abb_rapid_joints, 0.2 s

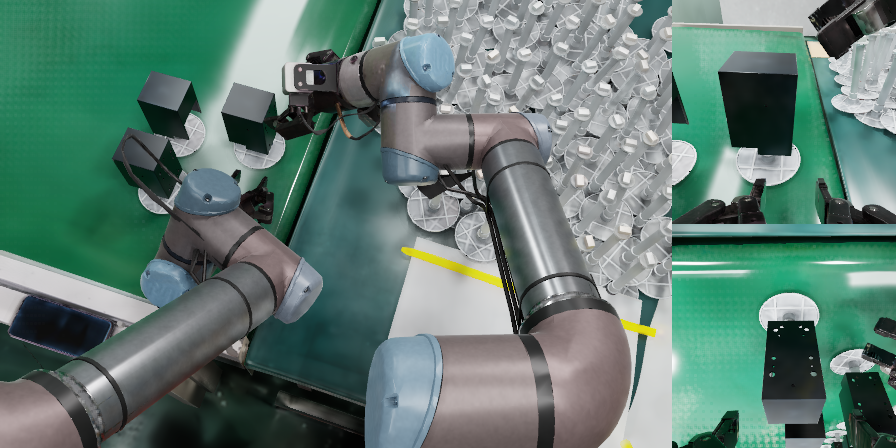R joints 98 -52 77 -135 -45 -61, 725 125 195, 14 74 -65, -98 20 1, 87. L joints 57 -70 107 0 72 -13, 622 165 93, 80 -14 -58, -17 -99 0, 44. Camera 154 -44 1099, 38 5 -93, 13 -99 0
T_ROB_R: MoveAbsJ [98.4,-51.6,76.5,-135.2,-44.9,-61.0], vmax, fine, tool0;
T_ROB_R: g_MoveTo 86.9;
T_ROB_L: MoveAbsJ [57.2,-69.5,107.0,-0.3,71.7,-12.8], vmax, fine, tool0;
T_ROB_L: g_MoveTo 43.9;

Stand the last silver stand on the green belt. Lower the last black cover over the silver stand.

T_ROB_R: MoveAbsJ [91.8,-62.7,87.0,-130.0,-52.1,-60.9], vmax, fine, tool0;
T_ROB_R: g_MoveTo 87.6;
T_ROB_L: g_MoveTo 43.8;
